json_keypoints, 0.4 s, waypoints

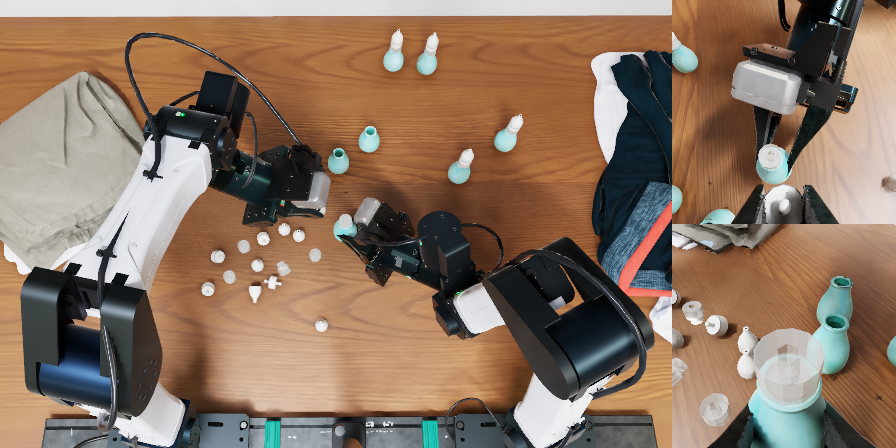R 307 5 67, 49 79 -37, 85 -52 -1, 27. L 302 52 184, -10 -76 -65, -98 18 -6, 19. Camera 24 30 908, 33 -1 -94, 0 -100 1
{"right": {"points": [249.2, -90.4, 111.5, 287.6, 17.0, 67.6, 327.3, -7.4, 67.3]}, "left": {"points": [313.8, 142.5, 262.0, 282.9, 55.4, 183.1, 321.0, 48.4, 185.4]}}

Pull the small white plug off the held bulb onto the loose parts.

{"right": {"points": [249.3, -90.3, 111.8, 292.0, 14.4, 67.9, 323.1, -4.7, 67.6]}, "left": {"points": [226.5, 214.8, 188.9, 206.5, 178.7, 75.5, 231.7, 174.0, 75.4]}}
